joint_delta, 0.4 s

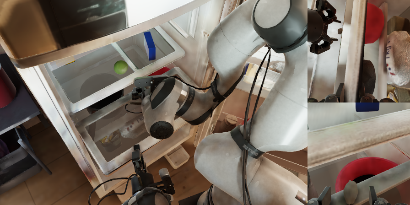R joints -55 40 57 -152 -156 116 143, 521 -197 -94, 84 -17 -52, -21 -98 -2, 57. L joints 8 -93 -133 -156 9 180 -61, 285 -74 -122, 96 -17 -22, -25 -13 -96, 24. Camera -104 8 808, 51 -18 -84, -34 -94 0

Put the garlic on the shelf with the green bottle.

R553513467527521465498499 L500500500500500500500476
